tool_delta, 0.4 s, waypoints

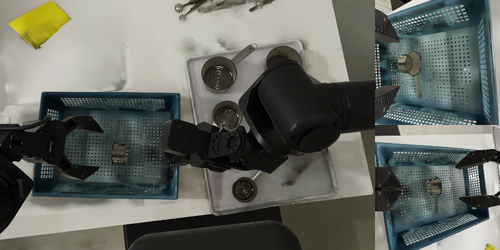R -61 728 86, -57 82 5, 16 5 99, 0. L -232 745 93, 39 92 1, 8 -4 100, 73. Camera 862, -4 98 19, 100 4 0

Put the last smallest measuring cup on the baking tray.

R490502493500500500500 L495499512501501501499
